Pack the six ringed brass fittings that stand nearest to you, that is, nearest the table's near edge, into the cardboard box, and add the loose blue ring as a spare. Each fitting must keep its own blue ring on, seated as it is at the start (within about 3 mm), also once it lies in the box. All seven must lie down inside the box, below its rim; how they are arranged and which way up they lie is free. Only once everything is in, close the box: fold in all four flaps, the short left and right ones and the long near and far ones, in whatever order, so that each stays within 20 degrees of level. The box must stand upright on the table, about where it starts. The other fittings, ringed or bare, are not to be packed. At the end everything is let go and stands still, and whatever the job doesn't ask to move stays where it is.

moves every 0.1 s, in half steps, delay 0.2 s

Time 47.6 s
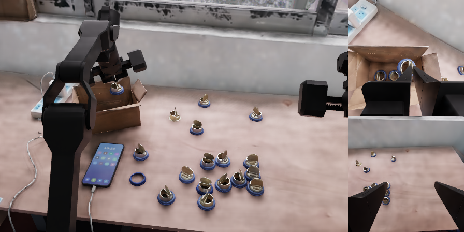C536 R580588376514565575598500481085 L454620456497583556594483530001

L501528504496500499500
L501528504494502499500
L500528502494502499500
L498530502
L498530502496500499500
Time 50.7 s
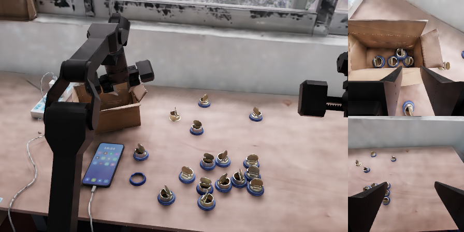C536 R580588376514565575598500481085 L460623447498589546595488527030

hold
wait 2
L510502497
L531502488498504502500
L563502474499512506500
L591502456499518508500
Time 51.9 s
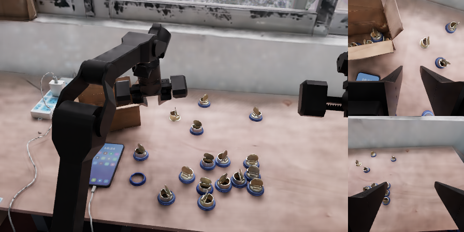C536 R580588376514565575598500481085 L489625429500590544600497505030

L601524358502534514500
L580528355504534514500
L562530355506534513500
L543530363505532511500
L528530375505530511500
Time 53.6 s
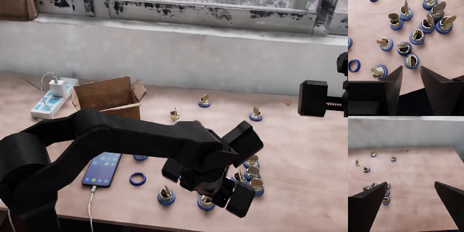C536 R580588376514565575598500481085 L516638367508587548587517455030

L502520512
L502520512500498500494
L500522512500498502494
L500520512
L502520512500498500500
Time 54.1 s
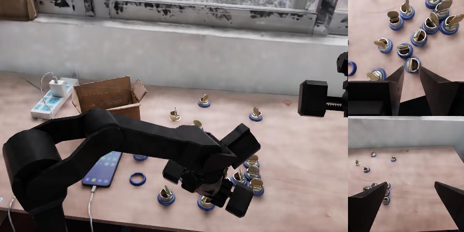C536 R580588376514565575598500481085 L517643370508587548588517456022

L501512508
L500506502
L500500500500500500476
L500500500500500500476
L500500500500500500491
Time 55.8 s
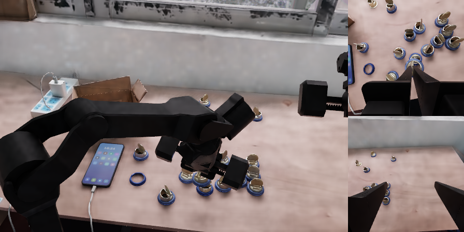C536 R580588376514565575598500481085 L513630376504586551592517464001

hold
L499498506
L497492525500494498500
L490482552502486498500
L484472577503478496500
L470468599505472495500
L455464619507466495500
L438462631507462495500
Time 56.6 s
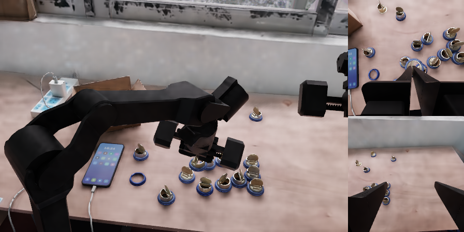C536 R580588376514565575598500481085 L510625390500585553596515477001

L419462637507458495500
L399464638509456495500
L380468634510456497500
L365472624510458497500
L355474611510458497500
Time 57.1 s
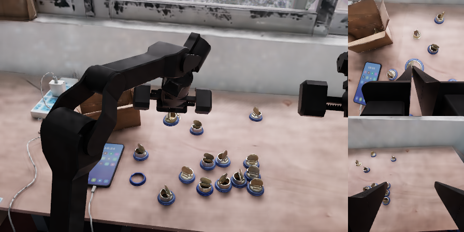C536 R580588376514565575598500481085 L488617424483581556598511513001

L355480593510460497500
L356484573508464499500
L368490555506470499500
L388492539506474499500
L417494527506480499500
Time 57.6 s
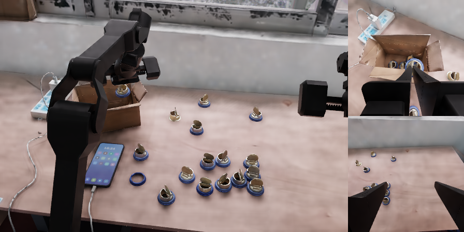C536 R580588376514565575598500481085 L450613447465578553588507547001

L451496514504488499500
L480498505
hold
hold
hold
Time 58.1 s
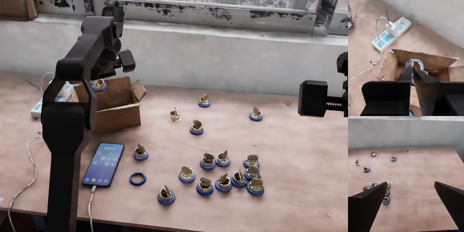C536 R580588376514565575598500481085 L441613450462577551584506554001

hold
L498510502498500500500
L499522504496500499500
L499532504494500497500
L499532504494500497500
L499528504496500497500
L501530504496500497500
L498532502494498497500
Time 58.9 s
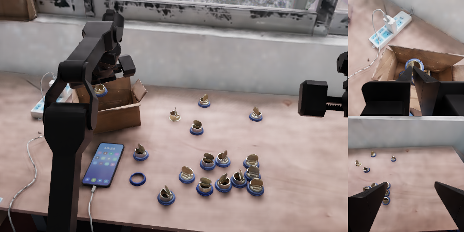C536 R580588376514565575598500481085 L441619451463579548584507553001

L500532502494498497500
L499530504496500497500
L501530504496500497500
L501532504496498499500
L498530502496496499500
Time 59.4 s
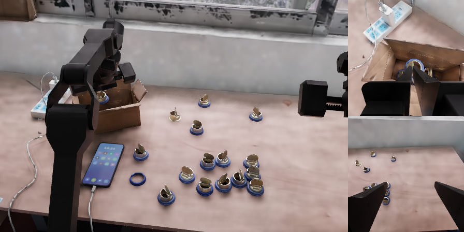C536 R580588376514565575598500481085 L440626451465582545584506554001

L498530502496494499500
L498530502498494500500
L500530502498494500500
L500532502
L501530504498496500500
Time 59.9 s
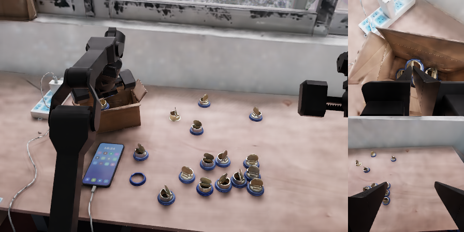C536 R580588376514565575598500481085 L440633452463583541581507558001

L498530502496494501500
L500530502496494499500
L500530502
L500518500498498500516
L500508500498498500516
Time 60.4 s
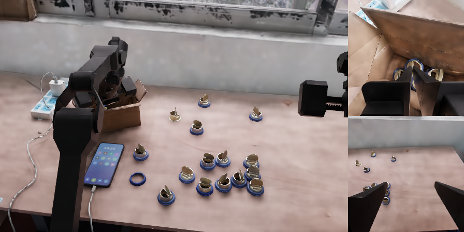C536 R580588376514565575598500481085 L440640452462585538579508561001

L500502500500500500514
hold
hold
hold
hold
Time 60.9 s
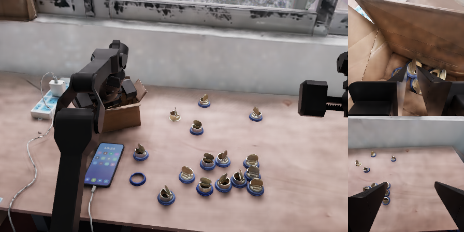C536 R580588376514565575598500481085 L440641452462585537579508561017

L509468491502500500500
L516434482506500501500
L522424471507492493506
L525434462506486485506
L528448454503480479512
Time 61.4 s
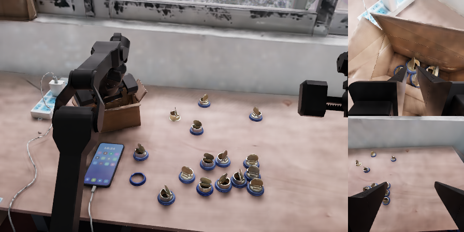C536 R580588376514565575598500481085 L443631450462583540578506562018

L530452452503478477508
L519472471502486486505
L507492491501496496500
hold
hold
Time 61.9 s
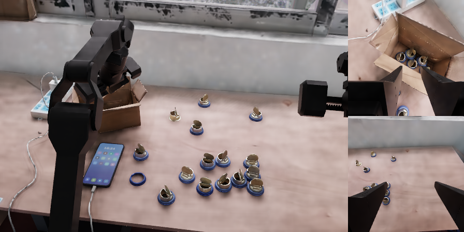C536 R580588376514565575598500481085 L448622442468587537569495572031

hold
hold
L506500497
L519500492500502498500
L536500481499504496500
L553498471501506496500
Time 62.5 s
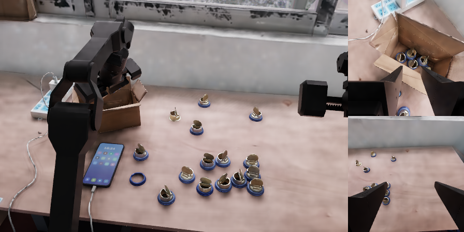C536 R580588376514565575598500481085 L449622441468587537570495572031

L568500463501508494500
L578504452499510494500
L585506437499512492500
L585508427499512492500
L584512415499512492500
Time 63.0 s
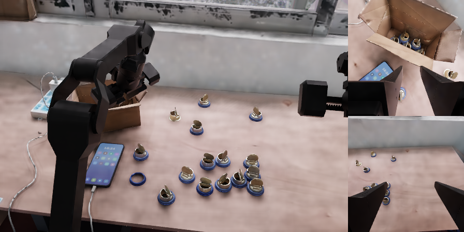C536 R580588376514565575598500481085 L466622430475589539574492566031

L581516407499514492500
L574522398499514492500
L565526393497514492500
L554532390497514492500
L543534394497514492500
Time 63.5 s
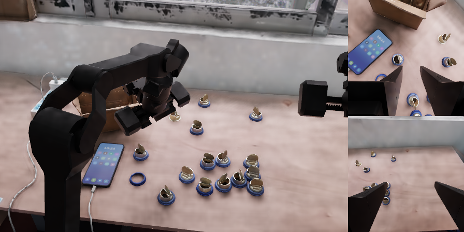C536 R580588376514565575598500481085 L486626406485590541581487557031

L531534397497512492500
L522534404495510495500
L515536413495510495500
L509532426498508496500
L502528439498506496500
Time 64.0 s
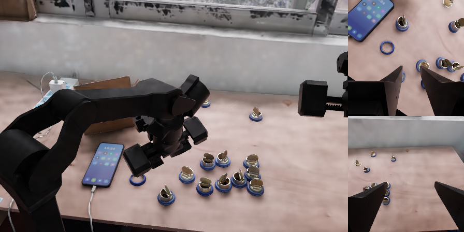C536 R580588376514565575598500481085 L493633381495592539586484549031

L500520456498506498500
L499512476
L501506490
hold
hold
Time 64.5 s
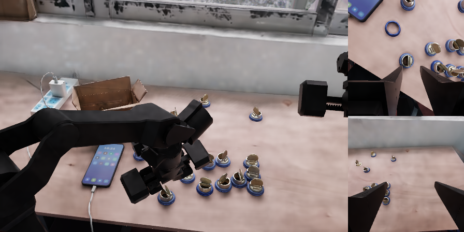C536 R580588376514565575598500481085 L493638372498592538587483546031

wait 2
L501510504
L501518508
L501522510
L501522510500498500500
L501522508500498500494
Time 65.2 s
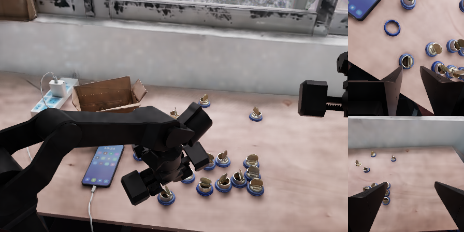C536 R580588376514565575598500481085 L493640373498592539587483546031

L501522508500498500494
L499522508
L501522510
L501516506
L500506502
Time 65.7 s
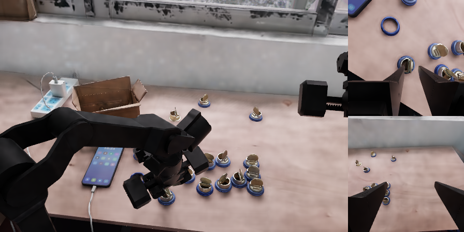C536 R580588376514565575598500481085 L494645375497592539586483548025

L500500500500498500476
L500500500500498500476
L500500500498500500490
hold
hold
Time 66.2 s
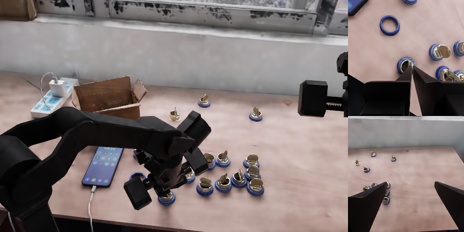C536 R580588376514565575598500481085 L494646375497592539586483548001

hold
L498462500
L496424501
L484414518509508505500
L470428532513516510500
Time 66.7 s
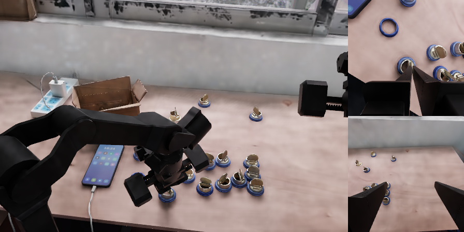C536 R580588376514565575598500481085 L494639376497592538586483548001

L479460527509514507500
L493484509502504502500
hold
hold
hold
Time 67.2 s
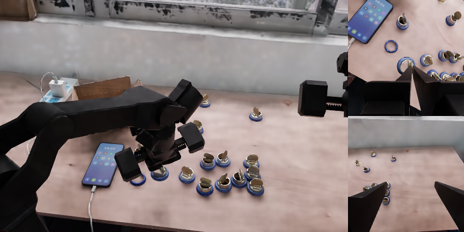C536 R580588376514565575598500481085 L490630380497590543590484541001

hold
L499496506
L497490521502500502500
L495480541504498503500
L492472562504496503500
L484466581504496503500
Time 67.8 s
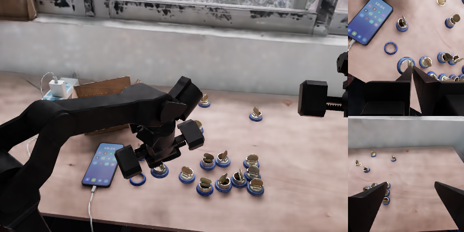C536 R580588376514565575598500481085 L490628384495589544590484541001

L472462596505496505500
L461462608507494507500
L448462616507492509500
L434464617507492511500
L420466617505492511500
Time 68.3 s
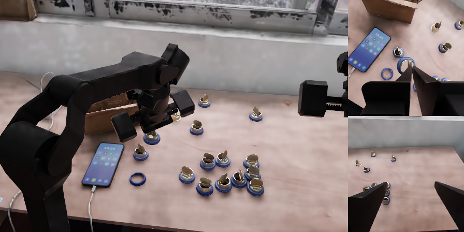C536 R580588376514565575598500481085 L482620409489587548589487545001

L410472612505492511500
L400476604505492511500
L395482592504492512500
L391486580504492512500
L396490568504492512500
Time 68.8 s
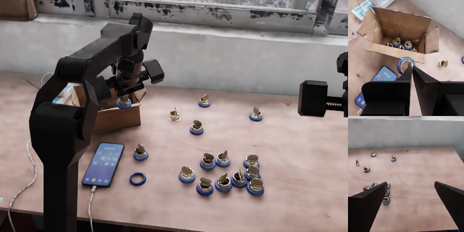C536 R580588376514565575598500481085 L459614436477583551586493550001

L406494552501494510500
L420496538501496508500
L441498526501496506500
L466498514
L489498505
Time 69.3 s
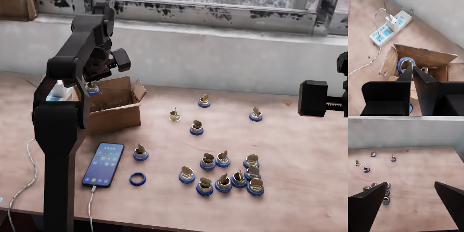C536 R580588376514565575598500481085 L437613448468580550584500554001

hold
hold
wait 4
L498510502500498500500
L496524502498496498500
L496530502496492499500
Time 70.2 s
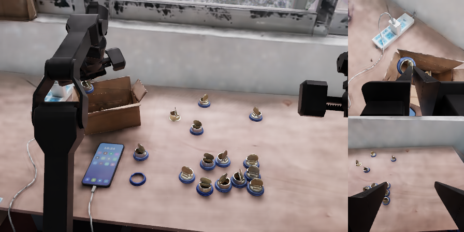C536 R580588376514565575598500481085 L435613449468580550584500555001

L496530502496492499500
L497526504498494498500
L494526503498494498500
L496528502496494499500
L496530502496494497500
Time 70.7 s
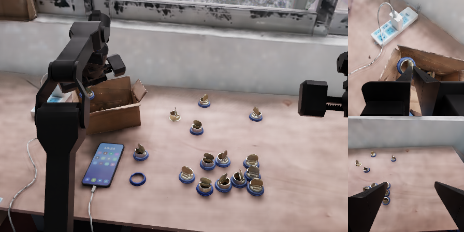C536 R580588376514565575598500481085 L435620450466582546581500559001

L497528504498492496500
L496528502498492498500
L496526502498492498500
L496528502498494498500
L499528504498492498500
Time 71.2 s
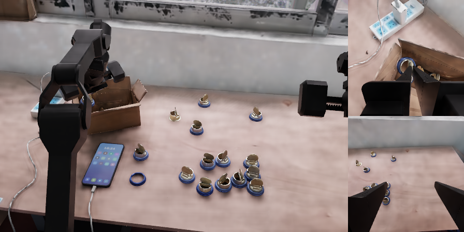C536 R580588376514565575598500481085 L434627450465584542577500564001

L499526504498492498500
L496526502498492498500
L498528502498492498500
L498530502500492498500
L498526502500492498500
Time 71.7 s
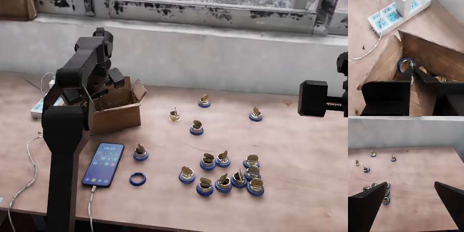C536 R580588376514565575598500481085 L433634451464585538572500569001

L498526502498492498500
L499526504498492498500
L498518502498494500516
L498506500500498500516
L500498500500500500514
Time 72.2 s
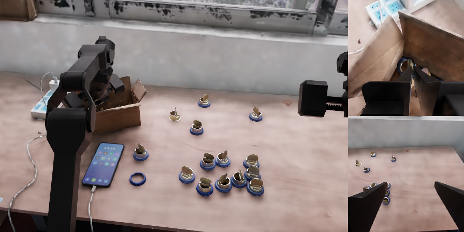C536 R580588376514565575598500481085 L432641451462586534568500574002

hold
hold
hold
hold
L507472491504500499500
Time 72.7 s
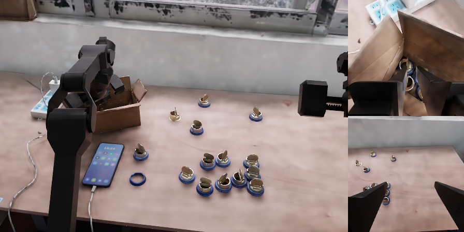C536 R580588376514565575598500481085 L432640451462586535568500574016

L512442484506500501500
L523426473504500499519
L528428464502500500519
L530440454500500500534
L532448450498500498523
L518472469498500498514
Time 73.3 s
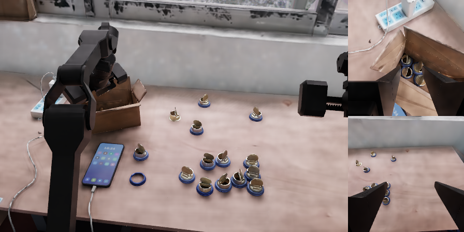C536 R580588376514565575598500481085 L438625445462585537568498573047

L507490489
hold
hold
hold
hold
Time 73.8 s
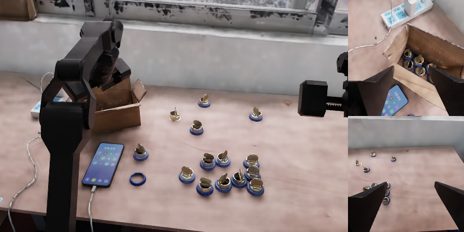C536 R580588376514565575598500481085 L440621441463586536567498574061

L504500499
L513500494500504500500
L525502487498506500500
L540506479498508500500
L551510471500510500500
L560512462500512500500
L565514453498512500500
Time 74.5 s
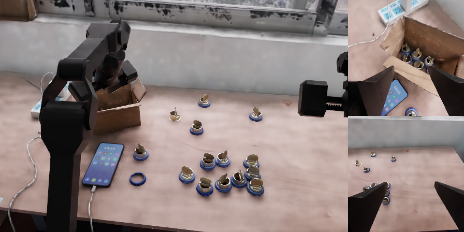C536 R580588376514565575598500481085 L448622437465586538572499570061

L567518443498514500500
L566524433498514500500
L563526427500516500500
L558530420498516500500
L552532417498516500500
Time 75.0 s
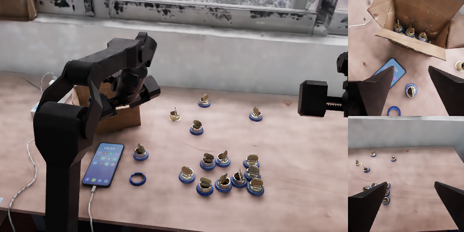C536 R580588376514565575598500481085 L464626422470586541580499560061

L545536414498516500500
L539540412500516500500
L529540414500516500500
L520538421498514500500
L513536428498512500500
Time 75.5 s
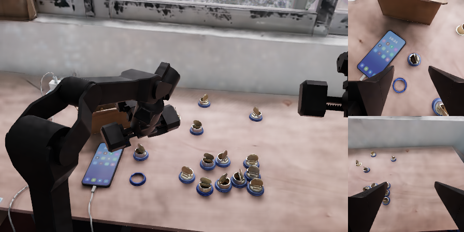C536 R580588376514565575598500481085 L475635400476586544588500548061

L510532436498510500500
L506528449500508500500
L503522463500506500500
L501512478
L501502492
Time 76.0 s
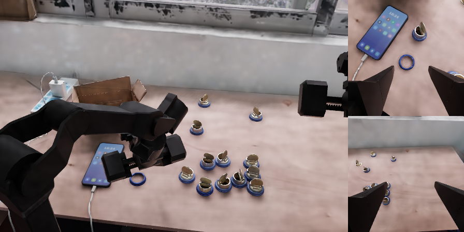C536 R580588376514565575598500481085 L477642386480587545592500540061

L500500498
hold
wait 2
L495510505
L493518509500496500500
L493524511
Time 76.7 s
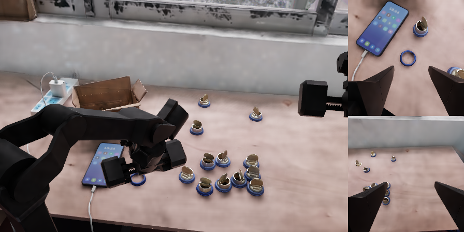C536 R580588376514565575598500481085 L477643385480587546592500540061

L494524513500494500500
L494526513
L494524513500494500500
L493524511
L493526511500494500500
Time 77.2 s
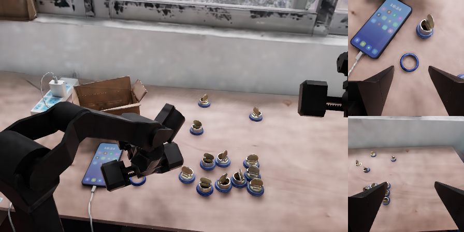C536 R580588376514565575598500481085 L476648388478587545590500544061

L493526511
L493524511498494500500
L495514507
L498506502
L502500500500502500473
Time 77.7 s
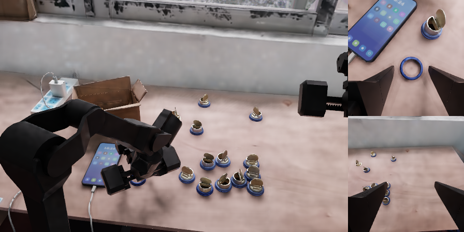C536 R580588376514565575598500481085 L474654390476587543588500548061

L500500500500502500473
L500502500500500500486
L500500500500500500507
hold
hold
